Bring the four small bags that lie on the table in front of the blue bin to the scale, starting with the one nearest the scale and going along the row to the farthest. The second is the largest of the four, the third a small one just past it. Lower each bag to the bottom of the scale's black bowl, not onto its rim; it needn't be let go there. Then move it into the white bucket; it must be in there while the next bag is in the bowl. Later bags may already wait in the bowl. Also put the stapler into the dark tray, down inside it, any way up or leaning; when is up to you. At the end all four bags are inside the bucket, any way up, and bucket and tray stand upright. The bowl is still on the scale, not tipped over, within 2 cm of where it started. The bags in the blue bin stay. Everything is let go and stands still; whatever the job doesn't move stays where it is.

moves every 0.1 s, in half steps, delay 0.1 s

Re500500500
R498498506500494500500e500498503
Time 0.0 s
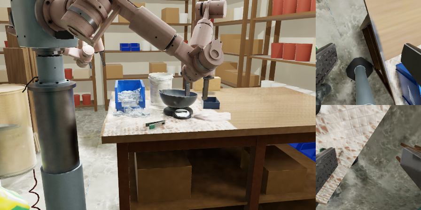C515 R541560497500600501568501427082e531526447 L406547649521596517597482482082e405521595

R495500509500488503500e500498506
R492502509500484503500e499498504
R488504511500478503500e499498507
R485506514499474504500e498498509
R483506517500470506500e499496510
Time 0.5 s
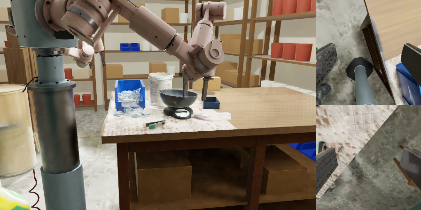C515 R539561498498600500577502437082e531525448 L406547649521596517597482482082e405521595

R481508518500466506500e499496510
R480508517499462507500e499496513
R477510520501458508500e498494514
R476510521502458510500e498494514
R474510520501454511500e498494514
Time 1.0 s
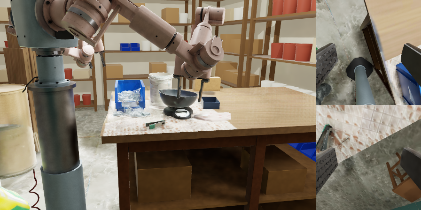C515 R534564502491600498594508467082e531524450 L406547649521596517597482482082e405521595

R473510519502452510500e498492517
R472512520504450511500e498492517
R470512519502448513500e498492517
R470512519502446513500e498490520
R470512519505446512500e498490517
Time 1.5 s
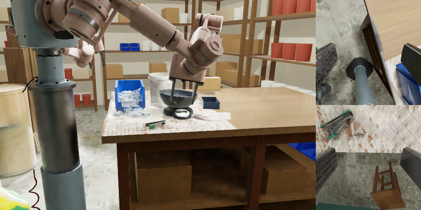C515 R526568507481598492596521520082e530522455 L406547649521596517597482482082e405521595

R469512518507448514500e498492517
R470512516507446514500e498490517
R470514516508446515500e497490519
R471514515508446515500e497488519
R472512513508446515500e498488520
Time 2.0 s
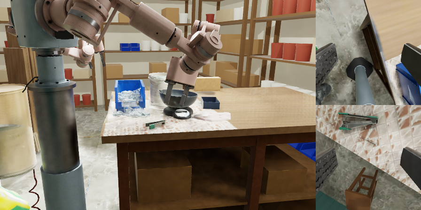C515 R519572510473595487573529562082e530520458 L406547649521596517597482482082e405521595

R474512512508448515500e498486520
R475512510508450515500e497488519
R478512510510452516500e497488519
R478512510510452516500e498488517
R479512508510454516500e498486517
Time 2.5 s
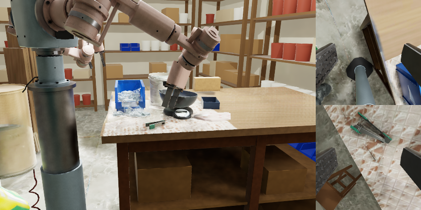C515 R512575512466592480531530590082e530518462 L406547649521596517597482482082e405521595

R482510508511456515500e497488516
R486510507511458515500e498488514
R486510507511460515500e498488514
R488510505512462513500e498488514
R490510505511464512500e498488511
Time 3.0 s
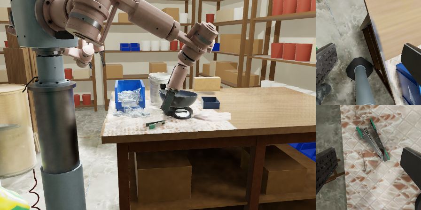C515 R508579513462589475488522597082e529515466 L406547649521596517597482482082e405521595

R493510505509466511500e498488514
R493508505509468511500e497490513
R495506503509472511500e498490511
R496506505509476511500e499490510
R498506506509478508500e499490510
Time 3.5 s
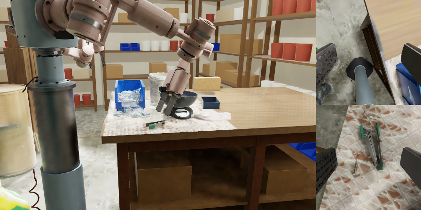C515 R506581514460587472458510590082e529512468 L406547649521596517597482482082e405521595

R499506504508480507500e498492509
R500504503506482505500e498492509
R500502503506486505500e498494509
R499502504505488504500e499494507
R500502503503492503500e499494507
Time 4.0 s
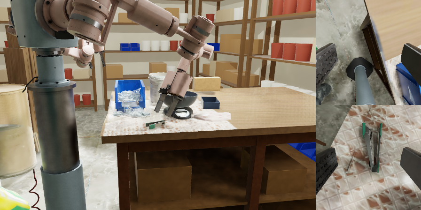C515 R506583514459586470444502583082e529511470 L406547649521596517597482482082e405521595

Re499498504
Re499500504
hold
R497498503
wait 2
R496510502500498500495
R490520502500496500495
R485526502500498500491
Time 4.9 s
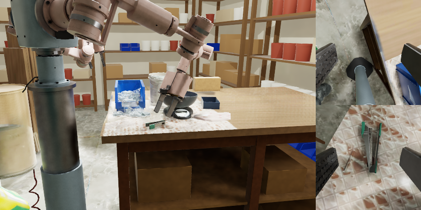C515 R506584515459586470441500581080e528511471 L406547649521596517597482482082e405521595

R485526502500498500491
R492520501500498500491
R491518498500500500491
R490520494500500500491
R489522491500500500491
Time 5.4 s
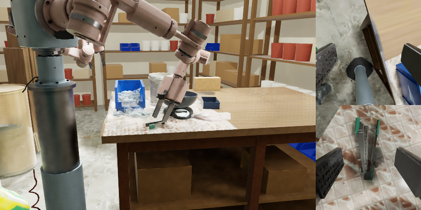C515 R503590515459586470440500580065e526514471 L406547649521596517597482482082e405521595

R489520491500500500491
R492516493499500502491
R495510496500500500494
R498504499500500500491
R500502500500500500491
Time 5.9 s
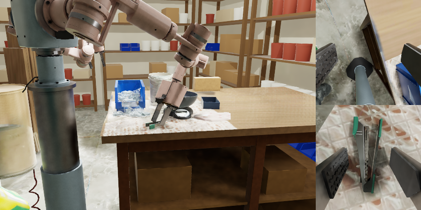C515 R501594513459586470440500580051e526516469 L406547649521596517597482482082e405521595

R500500500500500500491
R498500499500500500491
R500500500500500500491
R500500500500500500491
R500500500500500500491
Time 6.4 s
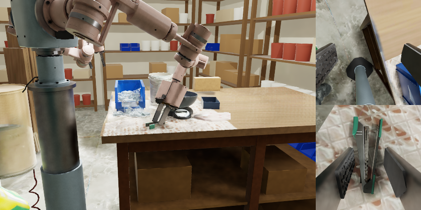C515 R501594513459586470440500580036e526516469 L406547649521596517597482482082e405521595

R500500500500500500491
R500500500500500500491
R500500500500500500491
R500500500500500500491
R500500500500500500491
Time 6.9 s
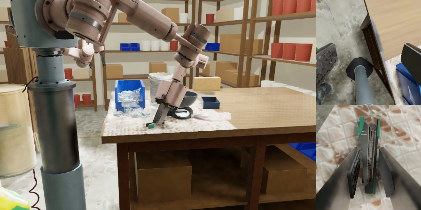C515 R501594513459586470440500580022e526516469 L406547649521596517597482482082e405521595

R500500500500500500491
R500500500500500500495
R500500500500500500495
R500482500500500500495
R500466500500500500505
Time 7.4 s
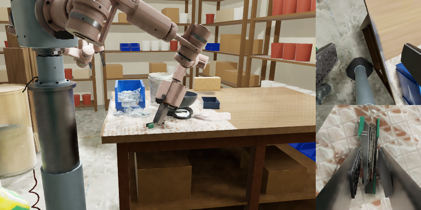C515 R501593513459586470440500580021e526516469 L406547649521596517597482482082e405521595

R500450500
R500436500
R502430501502512501500
R503432503502524501500
R503432503503532503500
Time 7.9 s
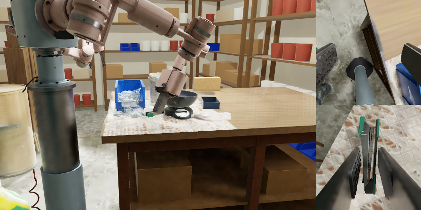C515 R501579513457586472445500584021e530511467 L406547649521596517597482482082e405521595

R503434503505536504500
R511438509505536504500
R518440516503538503500
R526446528503538503500
R535452536503538503500
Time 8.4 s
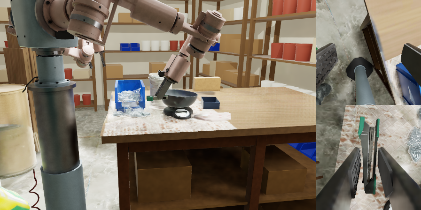C515 R503563516449585490477497597021e535508458 L406547649521596517597482482082e405521595

R537456540503538503500
R538460541503538503500
R540462543504538501500
R540460543506538502500
R538462541505538504500
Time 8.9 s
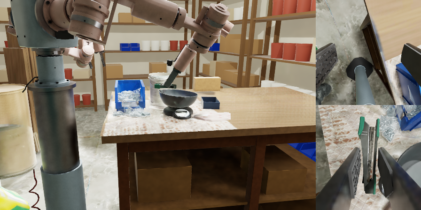C515 R513551528447584513516494599021e538503454 L406547649521596517597482482082e405521595

R540462543503538503500
R540462543503538503500
R540462543503538503500
R540462543503538503500
R540462543504536501500
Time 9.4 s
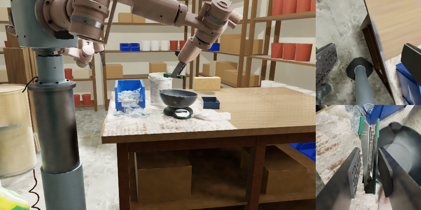C515 R523541540453582533550494586021e539500452 L406547649521596517597482482082e405521595

R541462544504538501500
R540464543503538503500
R535466536504532501500
R529472531503526500500
R517484517502514501500
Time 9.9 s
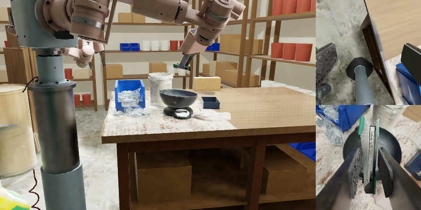C515 R533534549464580547574494567021e540497451 L406547649521596517597482482082e405521595

R505494504
hold
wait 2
R508502512500504500500e498502506
R528508546504518501500e494510519
R557518587510536504500e487522533
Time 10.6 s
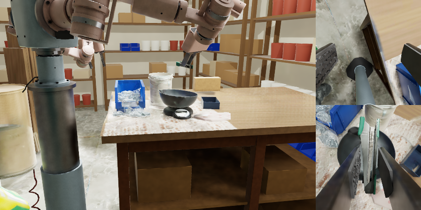C515 R536532553467580551578493562021e539497453 L406547649521596517597482482082e405521595

R582530612513548506500e478532550
R600548625513558509500e469540563
R606568622512562511500e460544569
R603588607511562512500e454546571
R589606586508560512500e449546567
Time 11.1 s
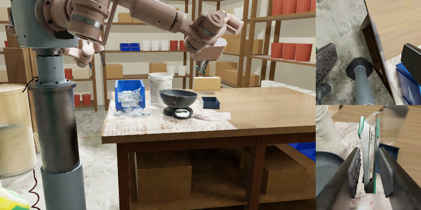C515 R562544582494572569599494515021e533505466 L406547649521596517597482482082e405521595

R567618567504554511500e447542563
R540618548501544508500e447536557
R521608534499536507500e452532548
R505588518498524506500e464524532
R495554512500512503500e479514518
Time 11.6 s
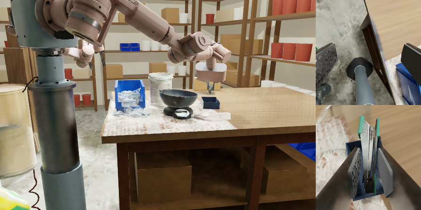C515 R577575595520571567595503470021e520515481 L406547649521596517597482482082e405521595

R496522505e490508505
R499504502
hold
hold
hold
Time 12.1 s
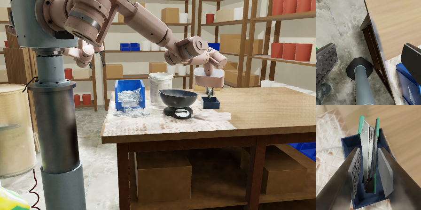C515 R576578596521571567595503468021e518516483 L406547649521596517597482482082e405521595

hold
R507514501500502497500e495496509
R520550502495502490500e482490527
R514578502491500486500e471484542
R494572500491500492500e477486533
R487532502e489494512
R495504503
